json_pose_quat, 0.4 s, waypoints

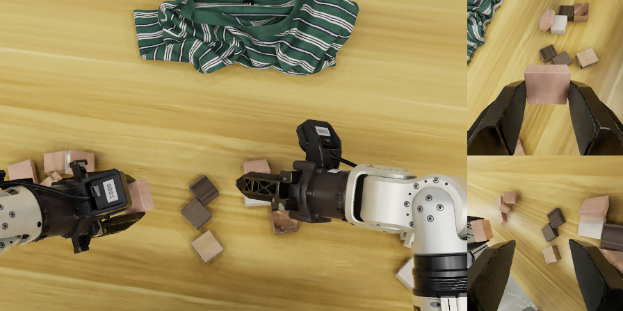R 288 -18 115, 19 72 -67, 28 -69 -66, 47. L 248 120 118, 40 -55 -73, -89 -43 -17, 33. Camera 93 -19 774, 32 5 -95, 16 -99 0
{"right": {"position": [0.288, -0.018, 0.115], "rotation": [0.379, -0.909, -0.096, -0.142], "gripper": 0.047}, "left": {"position": [0.248, 0.120, 0.118], "rotation": [0.121, 0.771, -0.522, 0.344], "gripper": 0.033}}

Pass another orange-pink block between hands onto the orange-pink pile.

{"right": {"position": [0.310, -0.018, 0.086], "rotation": [0.171, -0.967, -0.099, -0.160]}, "left": {"position": [0.252, 0.180, 0.087], "rotation": [0.035, 0.819, -0.564, 0.101], "gripper": 0.000}}
